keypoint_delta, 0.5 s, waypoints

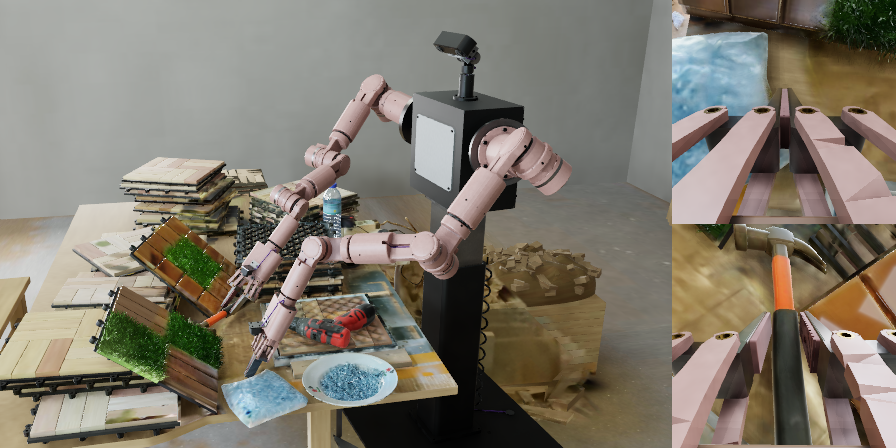R -287 863 1713, -58 72 -38, -75 -29 59, 26. L -198 881 1416, -45 88 -13, -31 -2 95, 0. Camera 908, 0 34 94, 100 0 0

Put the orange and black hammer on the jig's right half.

R515448494479490511517505481 L500500500
